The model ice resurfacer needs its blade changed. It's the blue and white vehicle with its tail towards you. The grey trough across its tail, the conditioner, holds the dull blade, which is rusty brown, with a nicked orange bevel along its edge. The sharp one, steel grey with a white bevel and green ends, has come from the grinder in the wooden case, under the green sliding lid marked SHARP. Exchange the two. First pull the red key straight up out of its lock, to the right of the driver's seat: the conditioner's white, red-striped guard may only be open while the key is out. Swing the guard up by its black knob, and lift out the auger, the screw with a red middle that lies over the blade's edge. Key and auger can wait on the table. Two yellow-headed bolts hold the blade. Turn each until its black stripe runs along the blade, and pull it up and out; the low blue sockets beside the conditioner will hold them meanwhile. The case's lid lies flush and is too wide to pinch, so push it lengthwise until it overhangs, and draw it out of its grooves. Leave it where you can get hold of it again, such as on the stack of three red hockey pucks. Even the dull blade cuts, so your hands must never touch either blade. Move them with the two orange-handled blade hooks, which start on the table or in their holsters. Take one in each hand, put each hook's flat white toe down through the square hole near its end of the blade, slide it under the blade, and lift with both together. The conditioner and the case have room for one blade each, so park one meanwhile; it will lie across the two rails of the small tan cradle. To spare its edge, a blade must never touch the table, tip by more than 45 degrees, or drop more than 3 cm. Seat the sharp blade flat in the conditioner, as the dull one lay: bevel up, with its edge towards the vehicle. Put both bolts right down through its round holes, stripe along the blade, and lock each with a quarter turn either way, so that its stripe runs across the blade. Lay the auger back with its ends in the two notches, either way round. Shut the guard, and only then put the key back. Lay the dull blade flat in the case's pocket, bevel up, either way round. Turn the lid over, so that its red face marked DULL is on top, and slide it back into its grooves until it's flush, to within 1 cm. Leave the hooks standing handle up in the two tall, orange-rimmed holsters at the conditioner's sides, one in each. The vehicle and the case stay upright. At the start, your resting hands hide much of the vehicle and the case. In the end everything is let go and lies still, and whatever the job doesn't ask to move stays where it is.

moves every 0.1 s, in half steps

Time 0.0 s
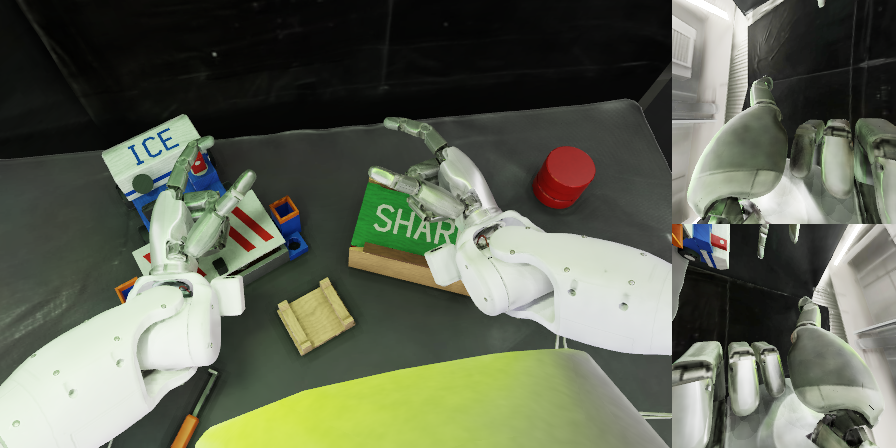C563 R514644345403493525480463409095e612611268 L468643340573484567444542571095e408611234

L500500500501506516460
L500498500501512531460
L498494502502512535469
L498496502502512537484e489482492
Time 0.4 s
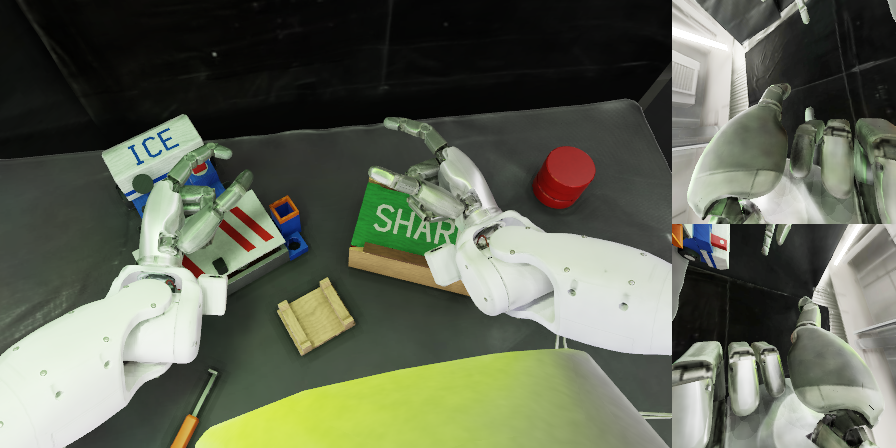C563 R514644345403493525480463409095e612611268 L469643340579498561442531575043e406606235

L498496502502512537495e489484492
L498498502500512535500
L500496502502512535500
L498496502502512535500
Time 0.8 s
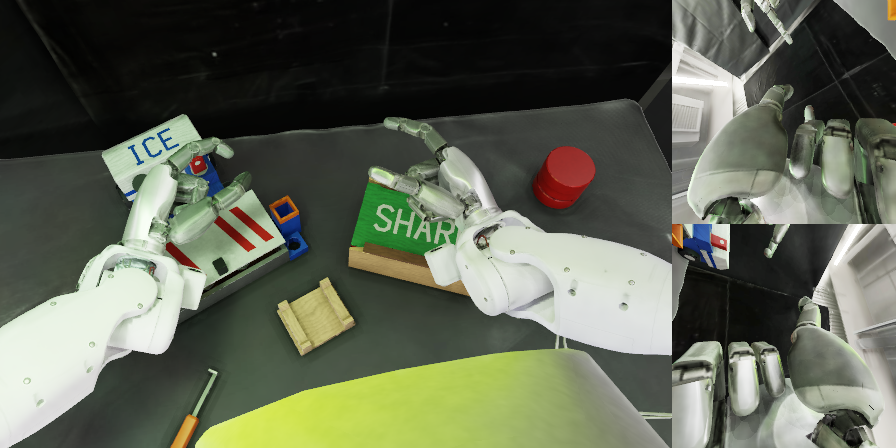C563 R514644345403493525480463409095e612611268 L468643340582520554443514581036e404601234

L500496502502514535500
L500494502502514535500
L498494502502512535500
L500494502502512535500
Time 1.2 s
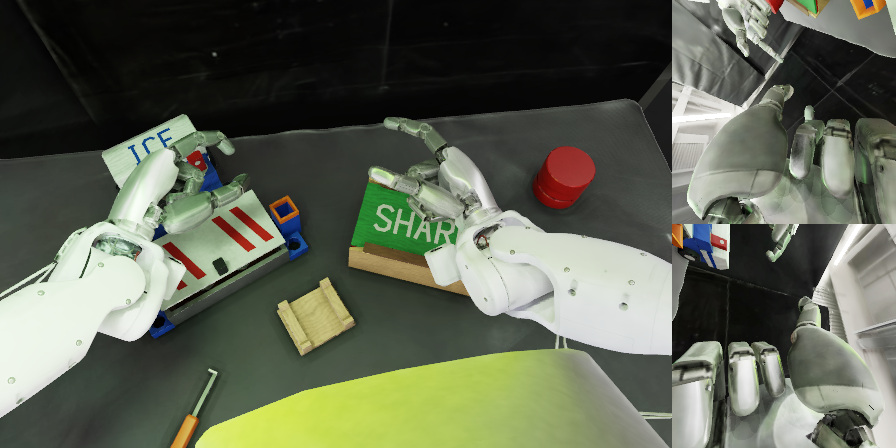C563 R514644345403493525480463409095e612611268 L468643340578544545451496587036e403592235

L500496500502514537500
L500496500502514537500
L500496502502512535500
L502496502502512535500
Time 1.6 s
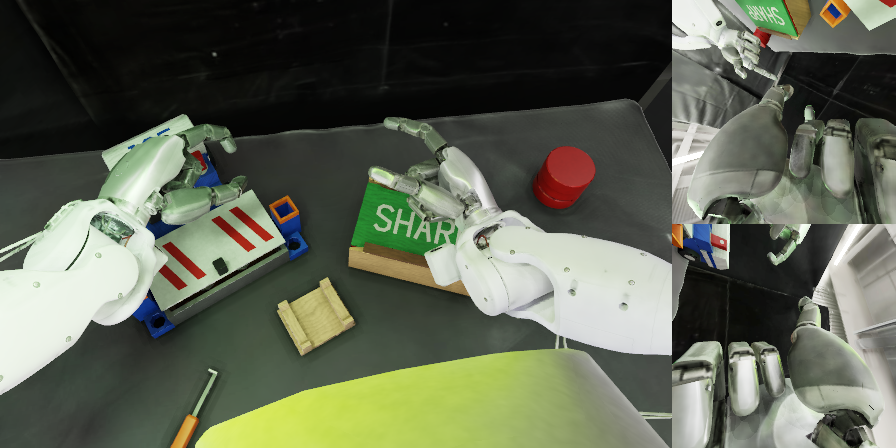C563 R514644345403493525480463409095e612611268 L467643340567564539463483591036e403585237

L502496500502512535500
L502494500502514535500
L500496502500514536500
L500496502502512537500
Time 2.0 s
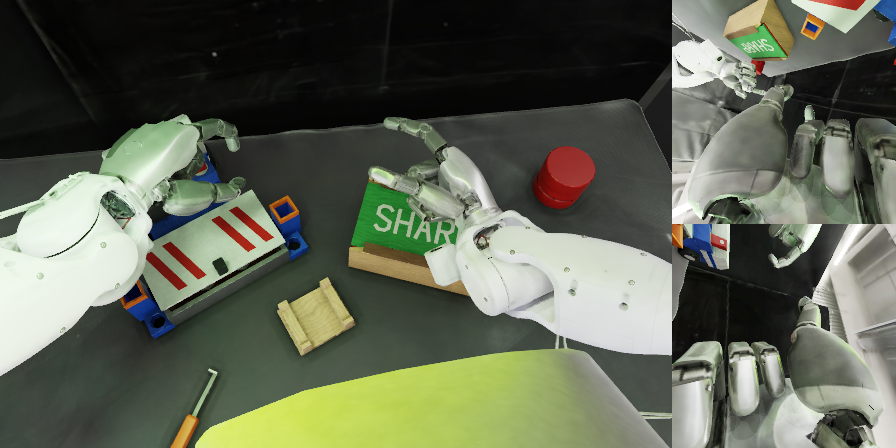C563 R514644345403493525480463409095e612611268 L467643340550580533478474594036e405579239

L502496502502512535500
L502496500502514535500
L502496500501508520500
hold
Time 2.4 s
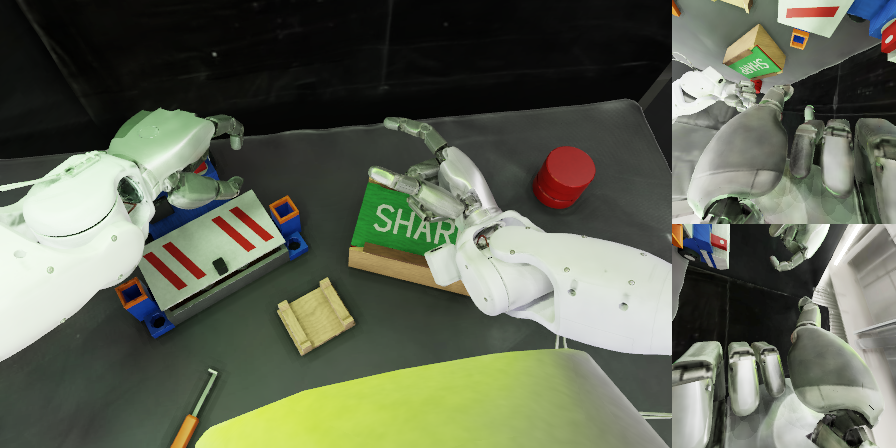C563 R514644345403493525480463409095e612611268 L467642340537588531490470595036e406574241

hold
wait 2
L498506502501502504500e502500502
L495520503504506515500e508498512
L493538505506512527500e517494521
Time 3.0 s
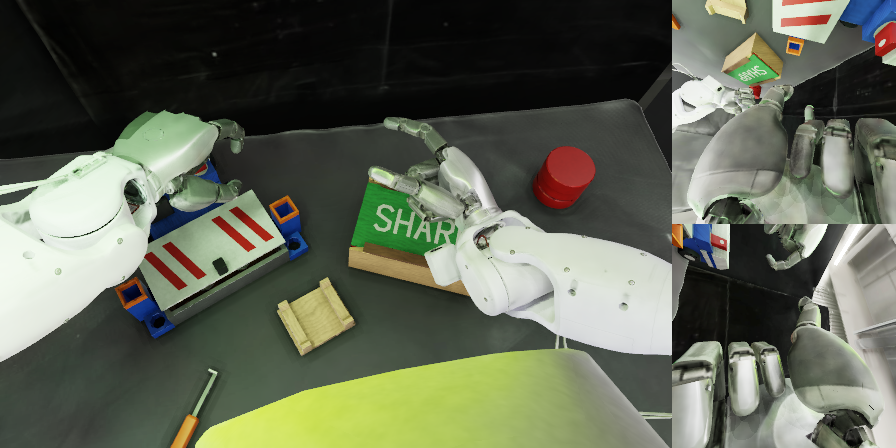C563 R514644345403493525480463409095e612611268 L466645340530590531496468595036e408574243

L488548510507518540500e525490531
L482556513510524550500e534488538
L475558516512528559500e540486541
L470552521516532563500e546484542
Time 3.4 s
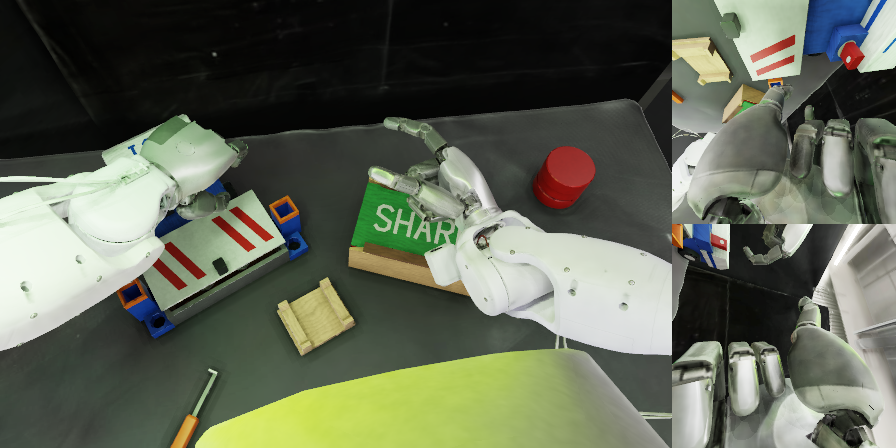C563 R514644345403493525480463409095e612611268 L461656343503594535522465591036e414572249

L465544525517538566500e550484541
L465532529517540568500e552484539
L468518533515540565500e553484535
L472506536516538562500e552486531
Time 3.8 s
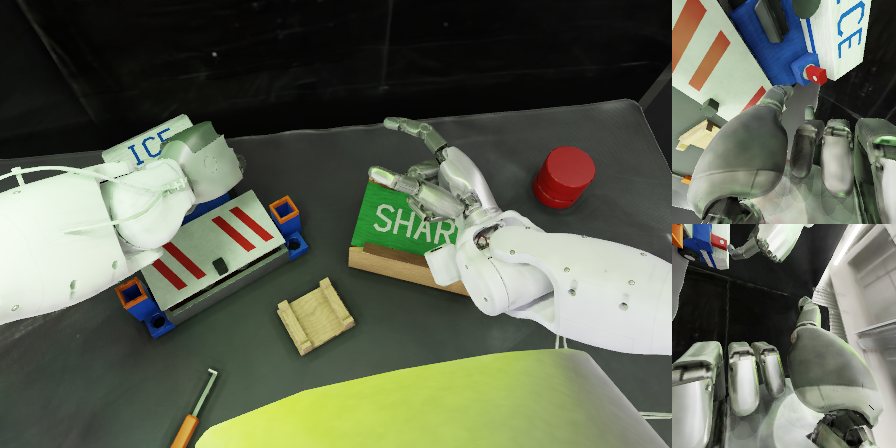C563 R514644345403493525480463409095e612611268 L452663351467578553567479572036e426568258

L476498534515536555500e546488526
L481492529511532544500e539490519
L488490522508524534500e530492513
L496494513505514519500e517496507
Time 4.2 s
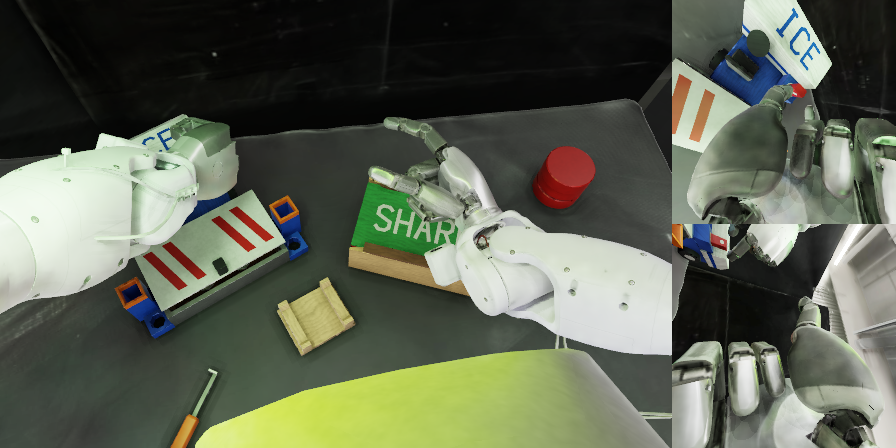C563 R514644345403493525480463409095e612611268 L448662356458562566583498555036e434566262

L499498506501504506500e506500503
hold
hold
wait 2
L497512504
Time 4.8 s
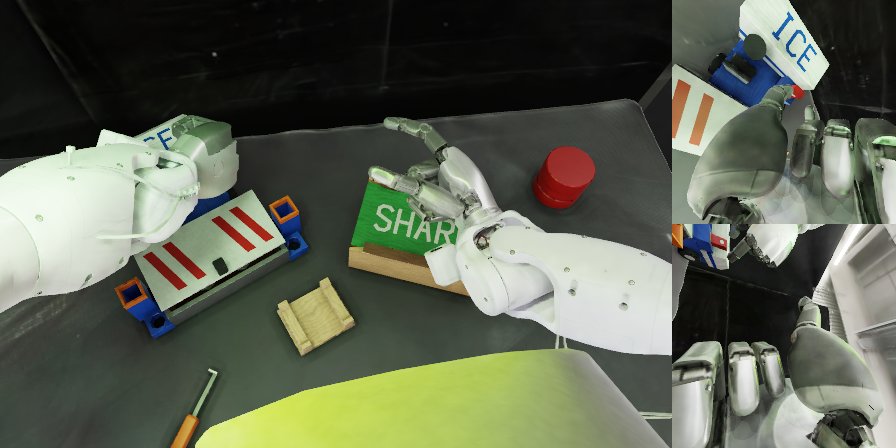C563 R514644345403493525480463409095e612611268 L448662357458561567584499554036e434567262

L495522507
L497522506
L497520506
L495520507e520512512
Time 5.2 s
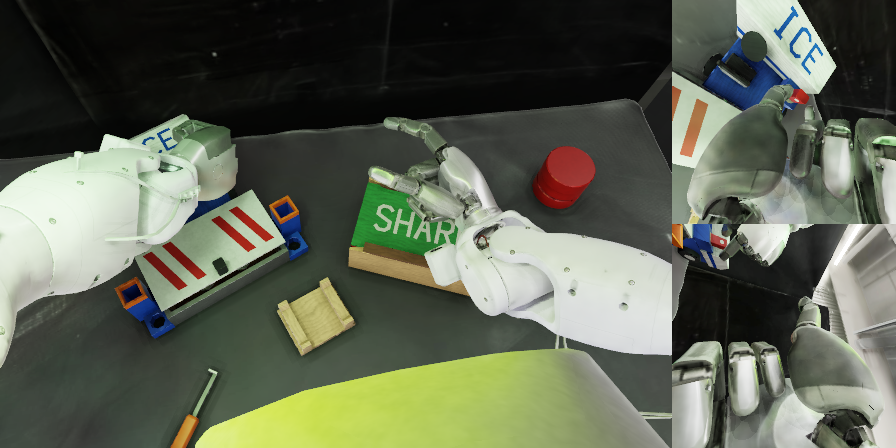C563 R514644345403493525480463409095e612611268 L447666358457561567584499554036e435570264

L497516506e520508512
L501510504
L498506502
L500504500
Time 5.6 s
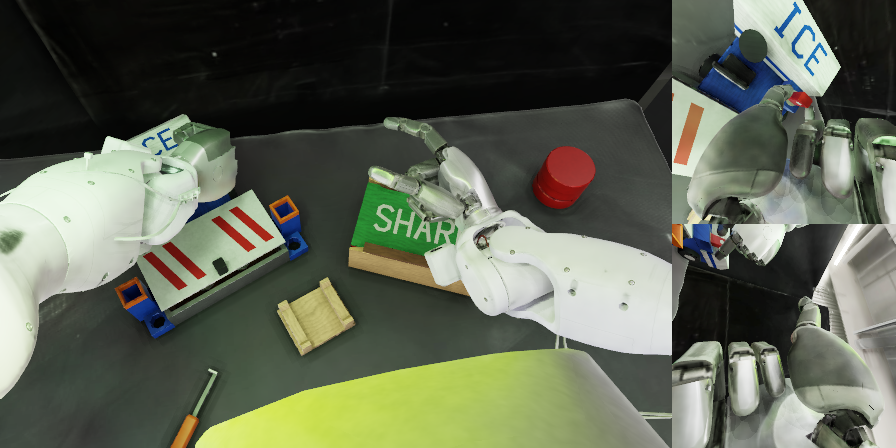C563 R514644345403493525480463409095e612611268 L446668359458561567584499554036e438572265

L500502500500500500464
L500500500500500500464
L500500500500500500483
L500500500500500500483
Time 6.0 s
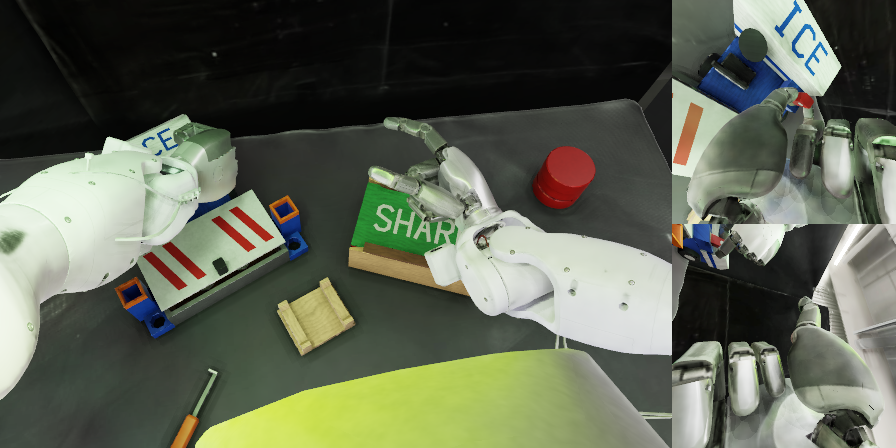C563 R514644345403493525480463409095e612611268 L446668359458561567584499554019e438572265

L500500500500500500483
L500492500
L500486500
L498472502
L498462500e507466495
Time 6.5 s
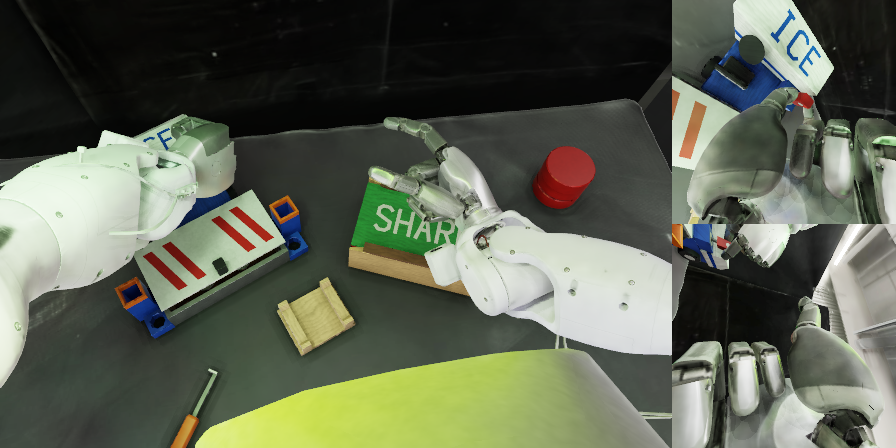C563 R514644345403493525480463409095e612611268 L446664359458561567584499554019e437569264

L500450500e506458491
L502442502
L477448504503498484490
L457458503503494468490
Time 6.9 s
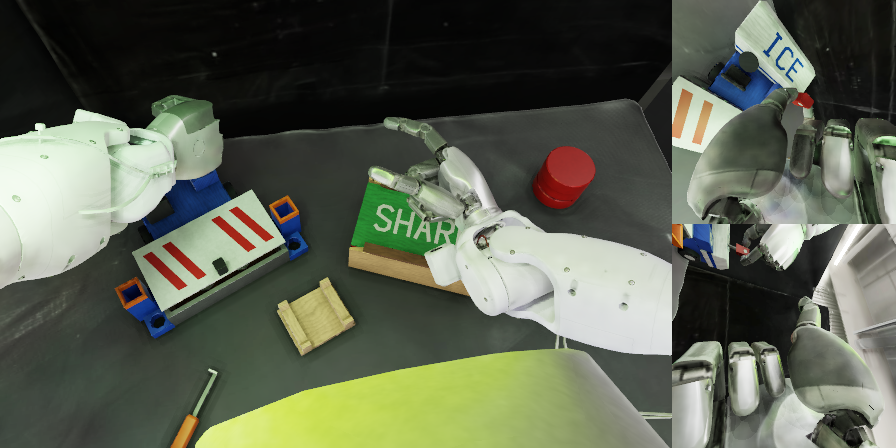C563 R514644345403493525480463409095e612611268 L443654359462564567583492555019e434562261

L449462502502492464490
L451460502502492464490
L449460504502492464490
L449460504504494464490
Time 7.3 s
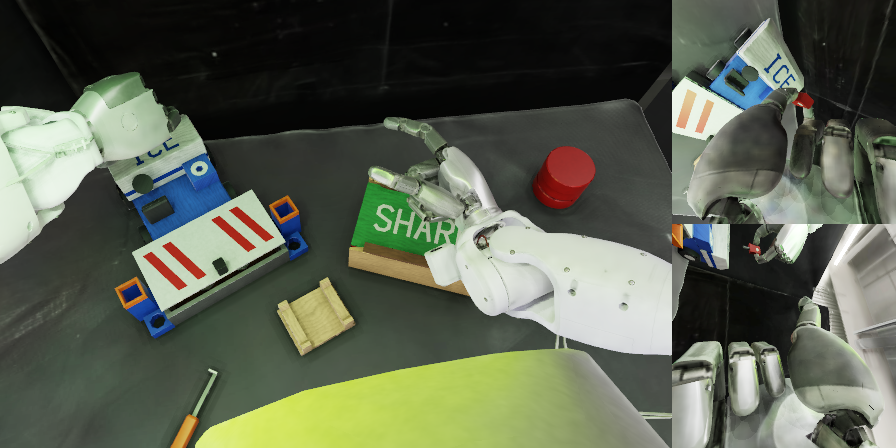C563 R514644345403493525480463409095e612611268 L433645360478571566574469559019e424564255

L449462502504494464490
L449464502502492464490
L449464502502492464490
L451462502502494464490
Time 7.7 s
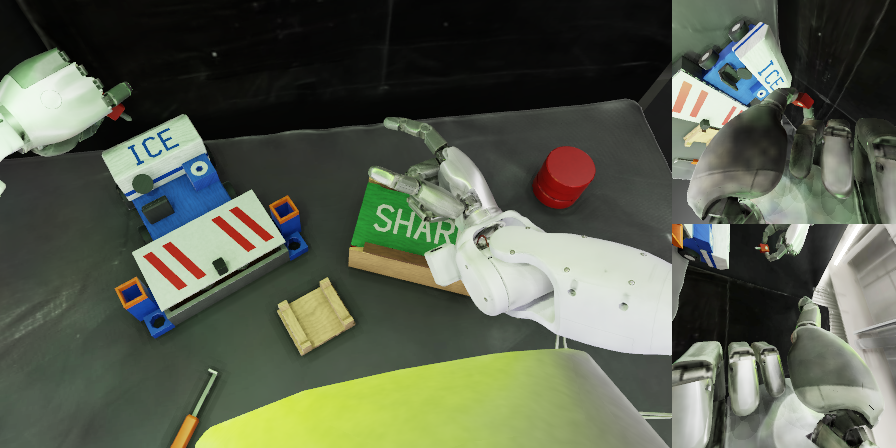C563 R514644345403493525480463409095e612611268 L422637361495574567560449562019e416569250

L451462502502494466490
L449464500502492466490e469546479
L472482499501496480490e480532485
L488500498
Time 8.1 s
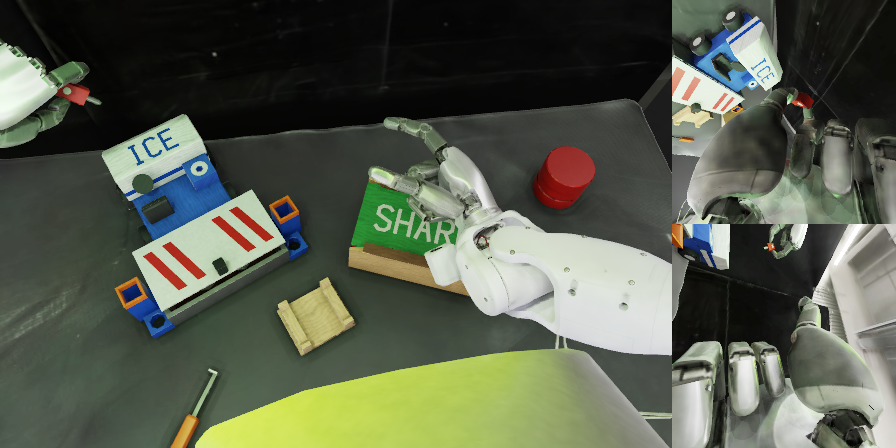C563 R514644345403493525480463409095e612611268 L415631361506573568547438563019e411576247

hold
hold
hold
L502502502501496494490e498502500
L507506507503488482490e498510500
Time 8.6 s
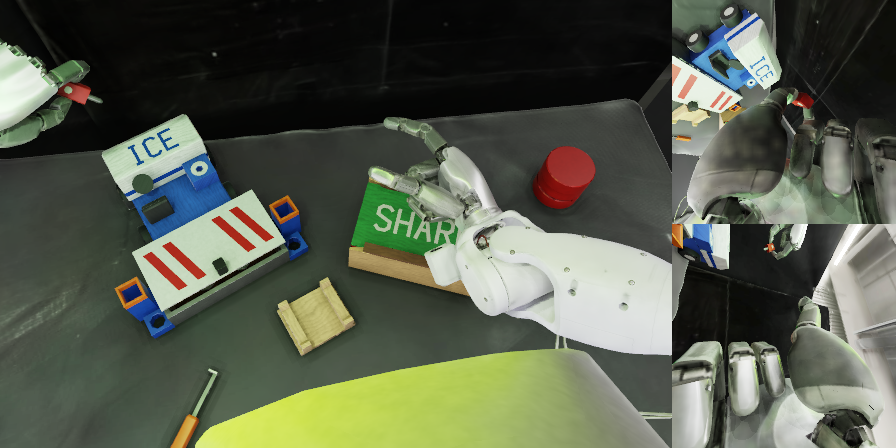C563 R514644345403493525480463409095e612611268 L415631361507573568542436564019e411577247

L508512513504478466490e496520499
L501520518504466452490e496532497
L489534516502454440490e495538495
L474552508497446433490e493544493
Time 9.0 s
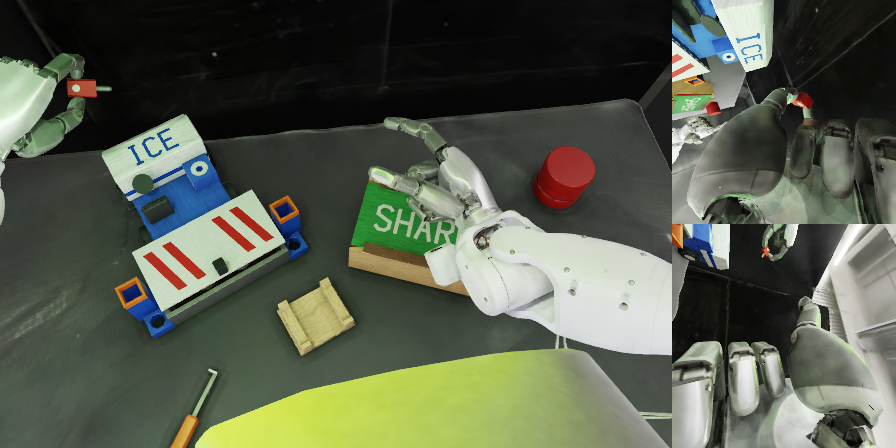C563 R514644345403493525480463409095e612611268 L414636365514566574494426567019e410584246

L460574495492440430490e493546491
L448596481486434429490e494548489
L444616462479430430490e494546487
L449632443473432435490e495544483
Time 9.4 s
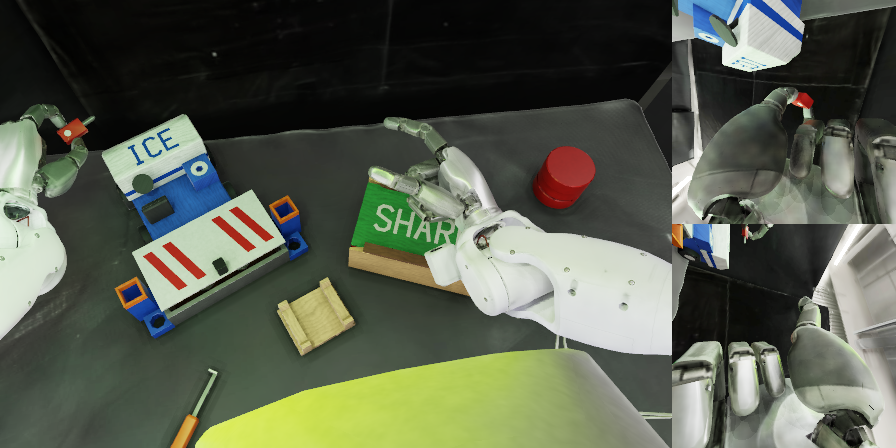C563 R514644345403493525480463409095e612611268 L403658359512568572428456553019e409593244

L461636429470436440490e495540483
L473630420470444448490e497536483
L486612425472454459490e496530485
L496582439477466470490e498520489
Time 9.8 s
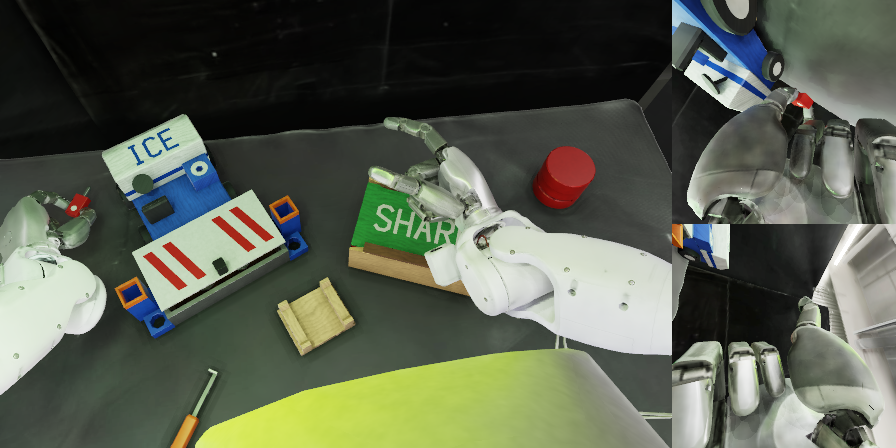C563 R514644345403493525480463409095e612611268 L399684343512578561403496524019e408600241

L500548462487480482490e499510494
L500516486495494493490e498504498
hold
hold
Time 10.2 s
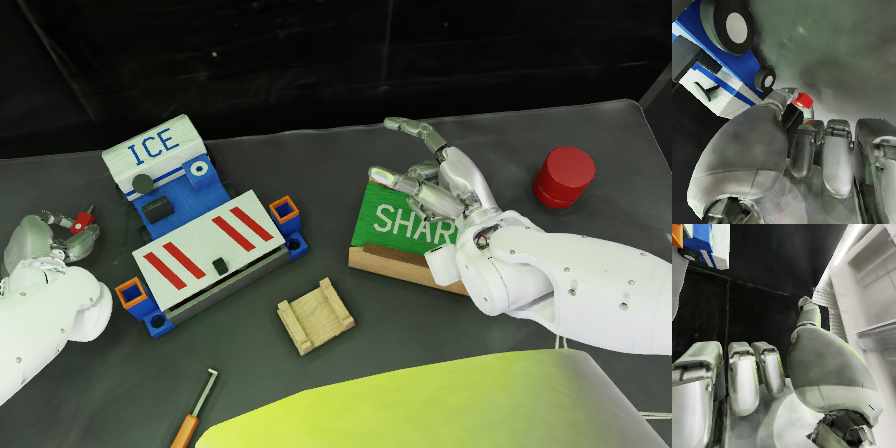C563 R514644345403493525480463409095e612611268 L399688340513580559402503518019e408602240

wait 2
L500510500
L500520500
L500520498
L500516500
